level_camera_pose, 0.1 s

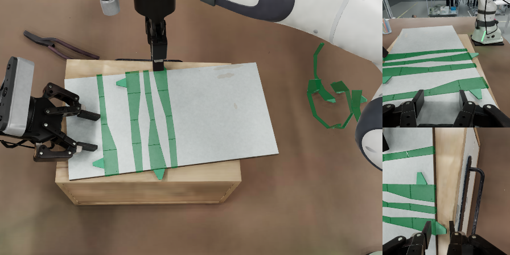R -3 686 428, 6 93 -37, -15 38 91, 31. L -116 688 268, 86 50 1, 1 0 -100, 57. Camera 917, 9 92 38, 100 -10 0
R499671357506593463485538591031 L471672317586550501501500400057

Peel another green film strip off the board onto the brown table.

R501671356506593463485538591031 L469675316585553500500500400056
